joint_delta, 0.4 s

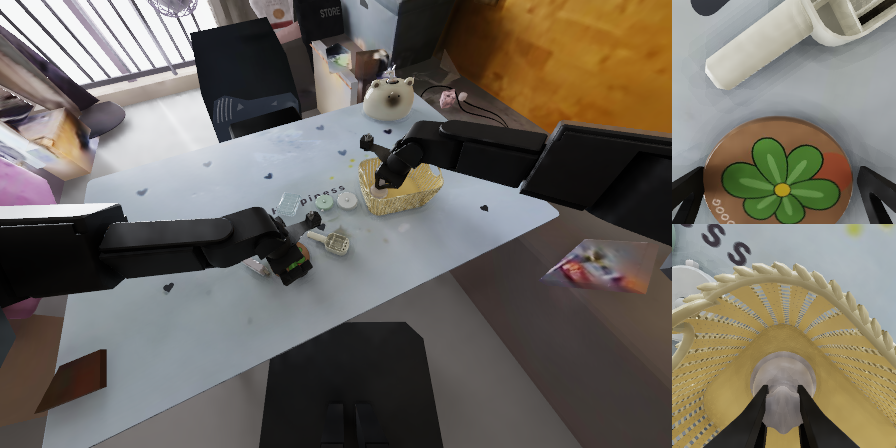R joints -61 31 84 -80 -65 7 58, 604 -90 46, 17 28 -94, 86 -52 0, 19. L joints 50 -45 -94 117 55 22 -65, 406 140 16, 10 -15 -98, -83 -56 0, 99. Torso joints 100. Base. Camera 217 24 502, 50 2 -87, -1 -100 -2

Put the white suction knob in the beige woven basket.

R500500500500500500500481 L499496500502497499501499 B500500500
